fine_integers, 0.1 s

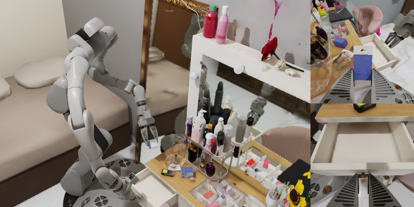R 382 -324 59, 24 44 -86, 87 -49 -1, 26. L 358 -21 228, 46 -51 -72, -77 -63 -5, 51. Camera 904 -1463 1579, -28 78 -56, 94 34 0
38194,-32383,5904,-24195,-14090,-6466,2633,35805,-2140,22805,24117,-11686,9981,5115

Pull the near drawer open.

37808,-33152,5907,-24192,-14162,-6420,1942,35794,-2142,22816,24126,-11663,9963,4911
